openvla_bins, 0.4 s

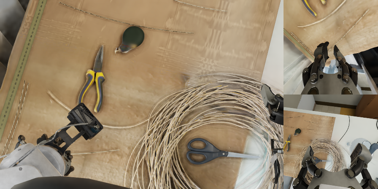R 285 -12 853, 7 -65 76, 100 7 -2, 121. L -173 120 1019, 3 -8 100, 65 76 4, 14. Camera 1060, 0 -22 -97

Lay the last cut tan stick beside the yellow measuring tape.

128 128 128 128 128 128 255 143 131 128 123 142 175 31
